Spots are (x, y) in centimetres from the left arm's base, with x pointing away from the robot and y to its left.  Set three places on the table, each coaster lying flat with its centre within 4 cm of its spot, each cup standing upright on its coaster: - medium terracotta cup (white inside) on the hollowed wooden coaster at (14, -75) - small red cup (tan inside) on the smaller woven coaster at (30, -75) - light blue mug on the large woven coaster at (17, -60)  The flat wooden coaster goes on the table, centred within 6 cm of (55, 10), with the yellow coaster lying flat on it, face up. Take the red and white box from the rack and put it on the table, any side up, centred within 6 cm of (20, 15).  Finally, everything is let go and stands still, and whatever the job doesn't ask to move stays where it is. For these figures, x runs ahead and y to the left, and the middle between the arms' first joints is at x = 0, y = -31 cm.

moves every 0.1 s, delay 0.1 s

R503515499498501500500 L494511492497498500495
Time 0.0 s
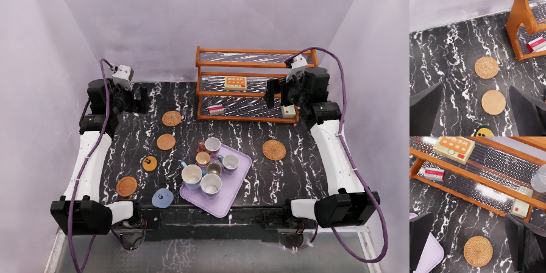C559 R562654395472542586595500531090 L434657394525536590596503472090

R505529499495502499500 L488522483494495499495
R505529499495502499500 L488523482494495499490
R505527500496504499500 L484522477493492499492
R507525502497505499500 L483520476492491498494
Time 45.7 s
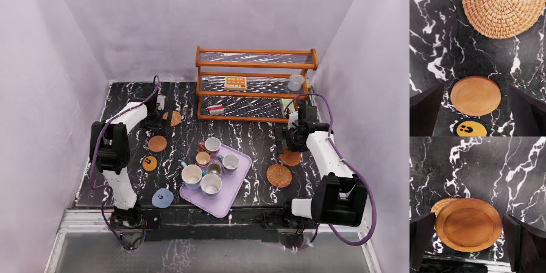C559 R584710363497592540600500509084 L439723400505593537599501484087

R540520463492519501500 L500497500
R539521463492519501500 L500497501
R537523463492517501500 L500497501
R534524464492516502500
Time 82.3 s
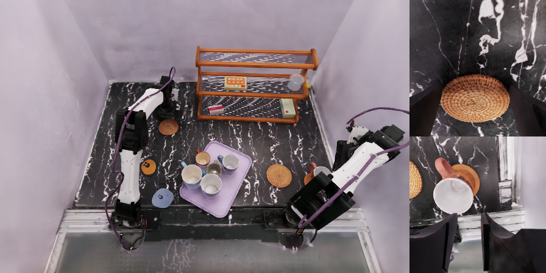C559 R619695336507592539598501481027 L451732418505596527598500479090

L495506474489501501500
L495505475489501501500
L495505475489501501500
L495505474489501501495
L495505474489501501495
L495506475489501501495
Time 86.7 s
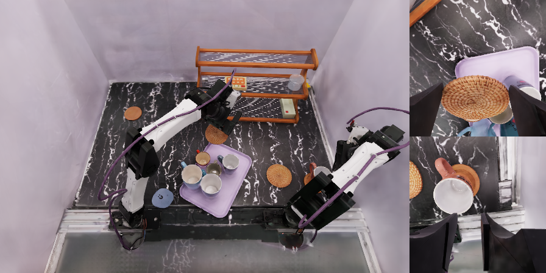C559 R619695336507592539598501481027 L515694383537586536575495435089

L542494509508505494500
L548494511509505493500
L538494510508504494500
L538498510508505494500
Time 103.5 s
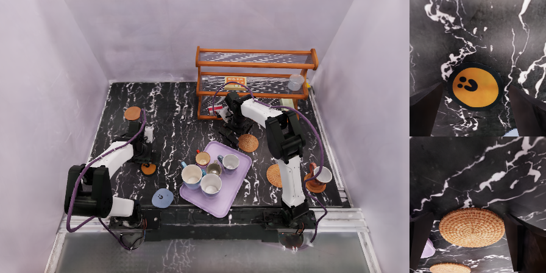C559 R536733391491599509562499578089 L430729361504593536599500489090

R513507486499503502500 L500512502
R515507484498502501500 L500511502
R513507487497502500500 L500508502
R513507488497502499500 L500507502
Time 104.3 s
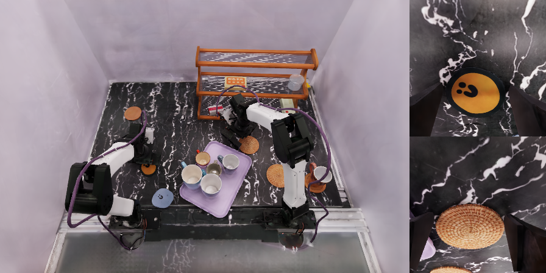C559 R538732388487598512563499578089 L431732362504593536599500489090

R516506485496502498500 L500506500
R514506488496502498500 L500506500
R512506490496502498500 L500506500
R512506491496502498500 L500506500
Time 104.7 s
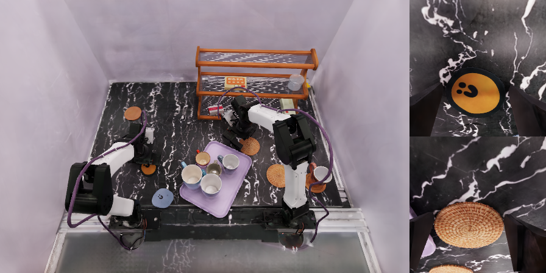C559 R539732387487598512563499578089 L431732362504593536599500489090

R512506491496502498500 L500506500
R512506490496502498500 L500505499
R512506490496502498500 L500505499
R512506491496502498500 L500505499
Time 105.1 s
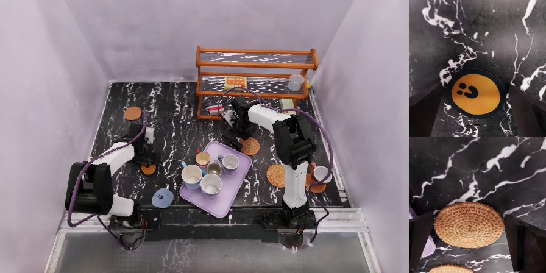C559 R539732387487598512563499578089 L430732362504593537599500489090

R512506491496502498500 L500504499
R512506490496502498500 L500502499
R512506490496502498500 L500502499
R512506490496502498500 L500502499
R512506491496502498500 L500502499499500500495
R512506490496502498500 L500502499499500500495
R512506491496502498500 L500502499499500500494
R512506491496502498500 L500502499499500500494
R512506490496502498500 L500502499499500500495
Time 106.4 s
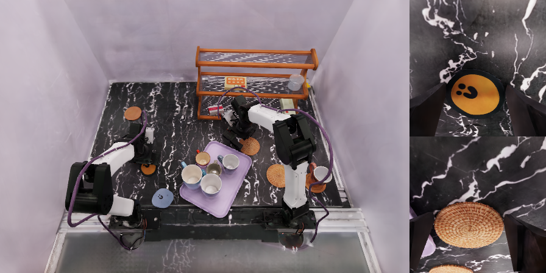C559 R539732387487598512563499578089 L430732362504593537599500489081

R512506491496502498500 L500502498499500500507
R512506490496502498500 L500502498
R512506490496502498500 L500502499
R512506490496502498500 L500502498
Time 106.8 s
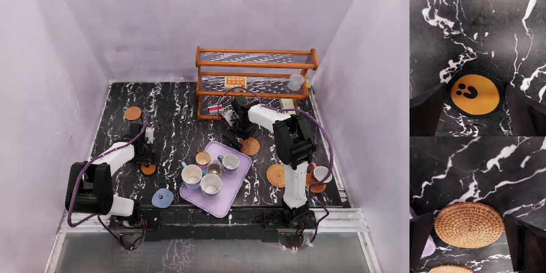C559 R539732387487598512563499578089 L430732362504593537599500489081

R512506491496502498500 L499502499
R512506490496502498500 L500502499
R512506490496502498500 L499502498
R512506490496502498500 L499502499
R512505490496502498495 L500501499
R512505490496502498495 L500499500
R512505491496502498495 L500488500
R512505491496502498505 L500476500
R509505493496502498500 L496464509500499500500
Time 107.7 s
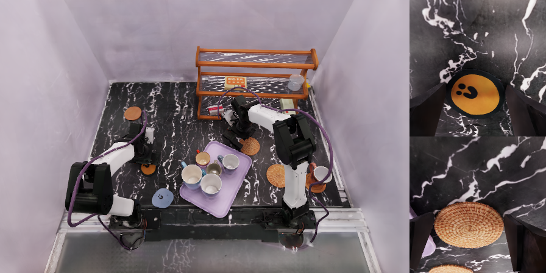C559 R539732387487598512563499578088 L430732361504593536599500489081

R506505495496502498500 L493453520503497500500
R506505495496502498500 L493458522505497500500
R504504496496502498500 L488467527505496500500
R503504497496502498500 L485477529503496500500
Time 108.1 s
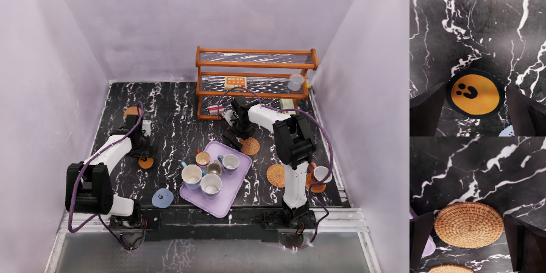C559 R539732387487598512563499578088 L429723366503593537600500492081

R502503498496502498500 L481479538504495500500
R503495498496502498500 L480480546505496500500
R503486499497502499500 L481480547506497500500
R504478499498502499500 L481480548507497500500
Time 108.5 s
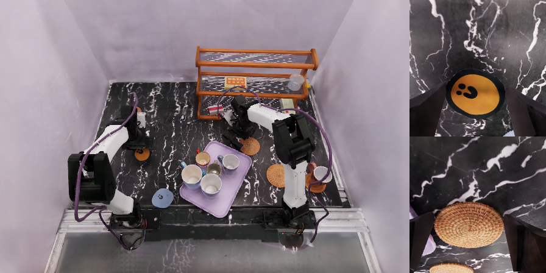C559 R539732386488599510563500578088 L423720375500593537600501499081

R504466500500507500500 L481481549507497500500
R504456501501512501500 L480482550508497500500
R505449500502515501500 L480483550508497500500
R512443494503518501500 L480484549508497500500
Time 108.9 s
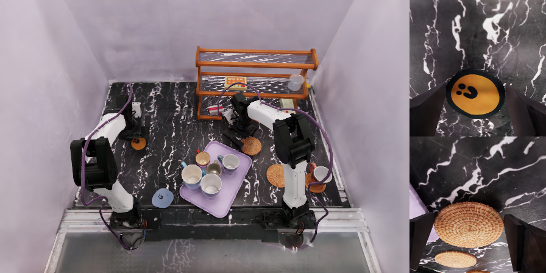C559 R540728385491599506565502576088 L417719388497592539600501504081

R519441489504520502500 L481483550508497500500
R525442484504522502500 L481483551509497500500
R522453488504519501500 L486483540508498500500
R526462486503518501500 L485485538507498499500
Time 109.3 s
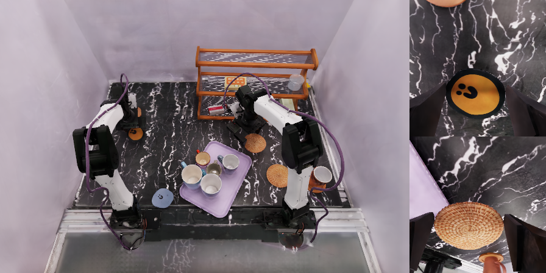C559 R543716382491599508574501568088 L412719399496591541600501508081

R530468483502518501500 L484485540507498499500
R537468480501520501500 L481485547508497500500
R532472482502518501500 L485487537507497499500
R534476483502517500500 L487489532506497499500
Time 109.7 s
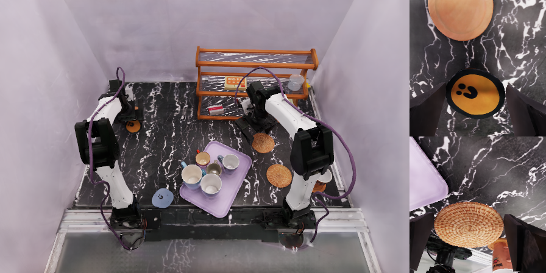C559 R552706378492599510584501554088 L407719411494589545599501511081

R537482483501517500500 L488488532506497499500
R543484482500519500500 L485487538507496499500
R537485486501517500500 L488488531506496499500
R537487489502516501500 L490491524505496499500
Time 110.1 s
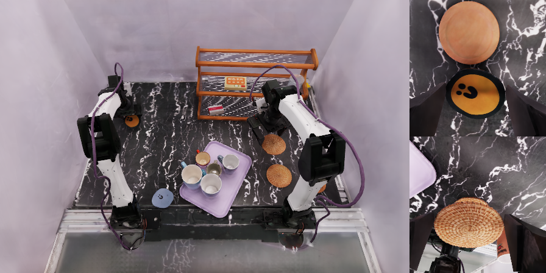C559 R563702373494599511591501541088 L403720420493588547599501514081

R538490491502516501500 L491493519505497499500
R545493491502518501500 L491493521505497499500
R537493493502515501500 L491492519506497500500
R535496496502514501500 L493488517506497500500
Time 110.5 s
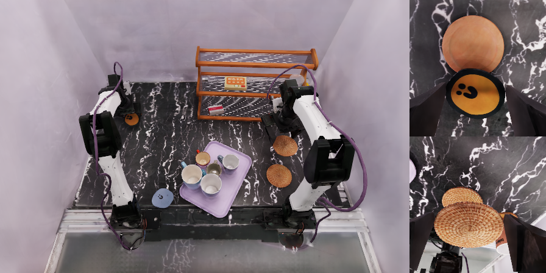C559 R576701371497599511597500526088 L402723424492588546599501515081

R535498500503513501500 L495484513506498500500
R542501502503515501500 L495482513506498500500
R536502502503513500500 L495482513506498500500
R534507506502512500500 L495482513506498500500
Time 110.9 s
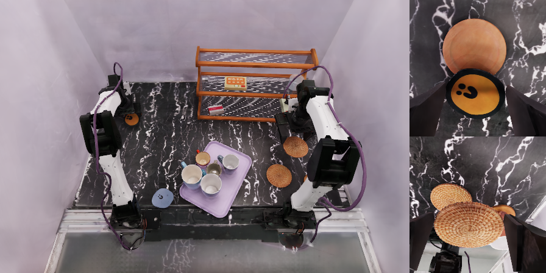C559 R587701370498599512599500511088 L401723424492588546599500516081

R533513513502512500500 L496484512506499500500
R539518518502514501500 L496484511506499500500
R535514517503513500500 L496484511505499500500
R533513522505513499500 L496485511505499500500
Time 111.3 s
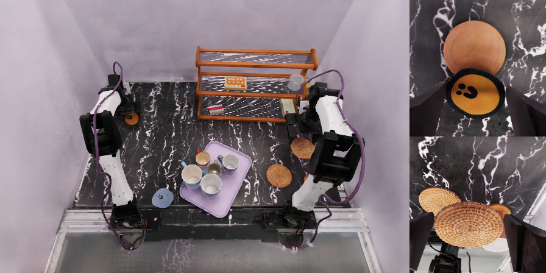C559 R597706370499600508600501499088 L401723425492588546599500516081

R531513527507514499500 L496485511505499500500
R535517531507516498500 L496484511505499500500
R532514527507515498500 L496484511506499500500
R528516525507517498500 L496484511506499500500
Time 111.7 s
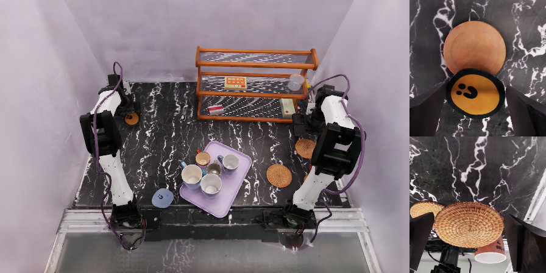C559 R605713374499600507599502489088 L401723425492588546599500516081

R523515524507516497500 L496484510505499500500
R521516525507517497500 L496484510505499500500
R521516522506516497500 L496484510506499500500
R519510519506514497500 L496484510505499500500
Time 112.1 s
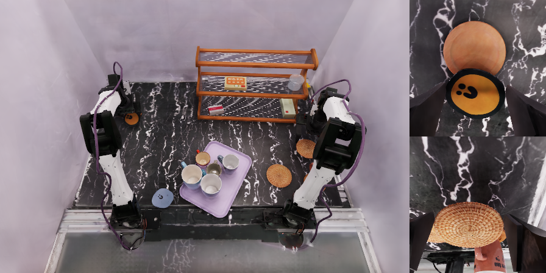C559 R609720378500600507597501477088 L401723425492588546599500516081

R516507517507512497500 L496484510505499500500
R514505515506510497500 L496484510505499500500
R512506513506509498500 L496484510506499500500
R511508509504508498500 L496484510505499500500
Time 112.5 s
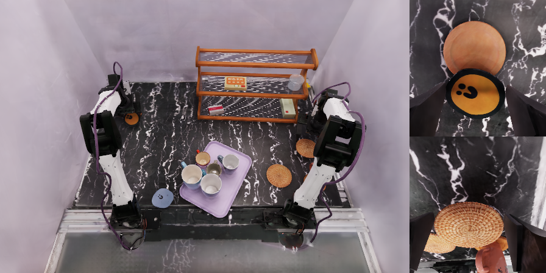C559 R611723380502600509596501470088 L401723425492588547599500516081

R510508508504508498500 L496485510505499500500
R509509506503508499500 L497485510505499500500
R509511504503508499500 L497487508504499500500
R508509503502507499500 L498488507504499500500
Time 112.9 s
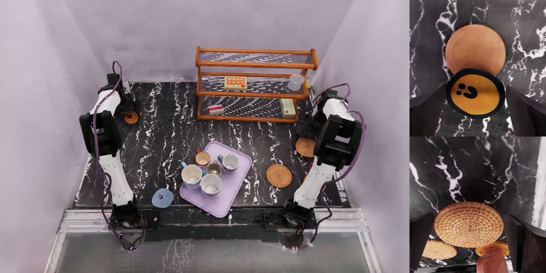C559 R612725382503599511595501468088 L401722426492588548599500517081

R508506503502507499500 L498488507504499500500
R508503504502506499500 L498489507504499500500
R507502504502505499500 L497489507504499500500
R507501504503505499500 L498489507504499500500
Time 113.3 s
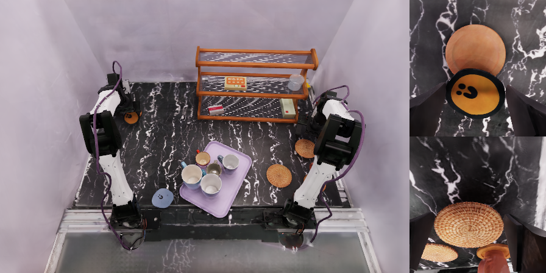C559 R612727382503599510594501466088 L401722426492588548599500517081

R508500504503505499500 L498489507504499500500
R508500504503505499500 L498488507504499500500
R507500503503505499500 L498488507504499500500
R507500503502505499500 L498489507504499500500
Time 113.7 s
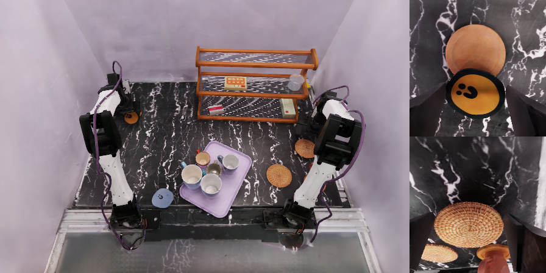C559 R613727382503599510594501465088 L401722426492588548599500517081

R507500503502504499500 L498489507504499500500
R507500503502504499500 L498488507504499500500
R507500503502504499500 L498489507504499500500
R507500503502504499500 L498489507504499500500
R507500503502504499500 L498489507504499500500
R506500503502504499500 L498488507504499500500
R505500503502503499500 L498488507504499500500
R503500502 L498489507504499500500
R501500502 L498489507504499500500
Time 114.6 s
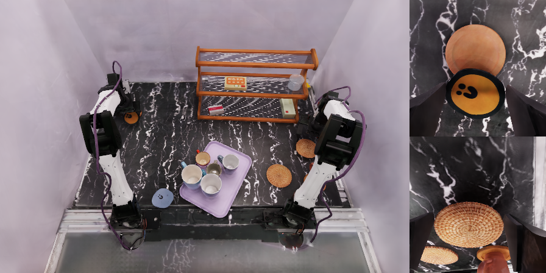C559 R614727382504599511593501463088 L401722426492588548599500517081

L498489507504499500500
L498489507504499500500
L498489507504499500500
L498489507504500500500
L498491505503500500500
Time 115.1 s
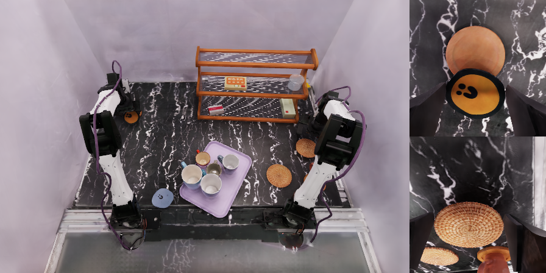C559 R614727383504599512593501462088 L401721426491587549598500517081

L499494503
L500495501
L501496501
L501496501
R500504499 L500496508
R500508499 L499496515
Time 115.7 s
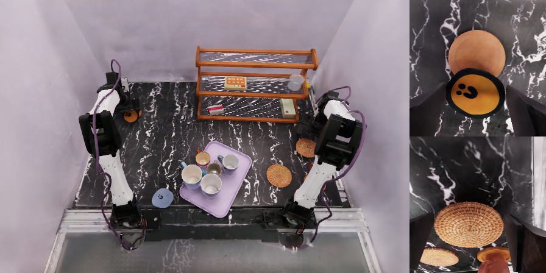C559 R614727383504599512593501462088 L400720427491586550598500518081

R500511499 L498500523
R500513499 L498511522
R500513500 L500523514495500499500
R500512501 L502528508494501499500
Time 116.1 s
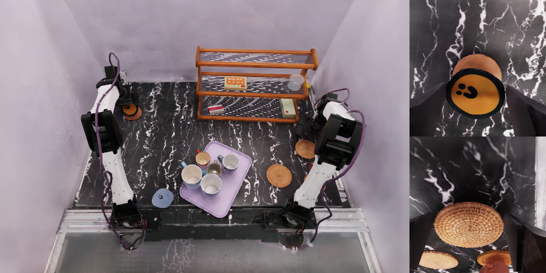C559 R614730382504599512593501462088 L398717437490583555598500518081

R501510501 L503527502494501499500
R501509501 L503523502496501499500
R501507501 L504519500497501499500
R500505500 L504516499
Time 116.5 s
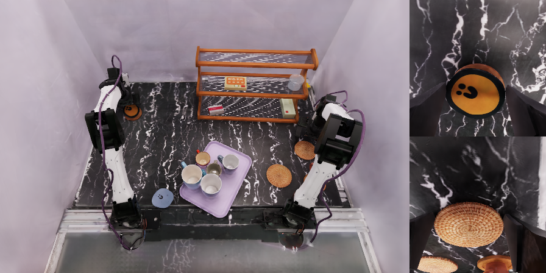C559 R614732382504599512593501462088 L398723439491585552598500518081

R500505500500500500514 L504512499
R500505500 L504511499
R500505500 L504511498
R500505500 L504512497
